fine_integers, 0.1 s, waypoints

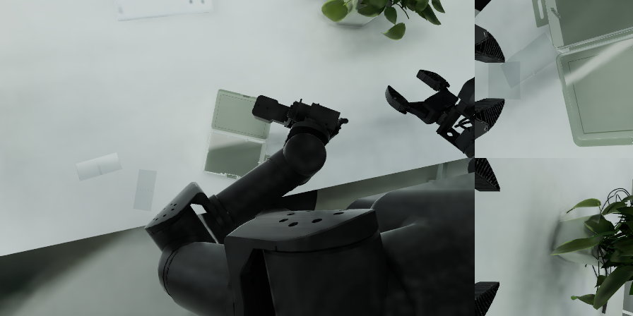R 263 -327 88, 78 22 -59, 27 -96 -1, 105. L 142 -1 67, -14 -21 -97, 84 -54 0, 46. Camera 134 314 857, -1 -17 -98, -18 -97 17
26284,-32686,8781,-26632,-3665,-13564,10520,14168,-53,6707,26329,14344,-3400,4558

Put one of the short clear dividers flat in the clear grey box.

26284,-32686,8781,-26632,-3665,-13564,10520,13386,2876,7075,26404,14061,-3525,3560
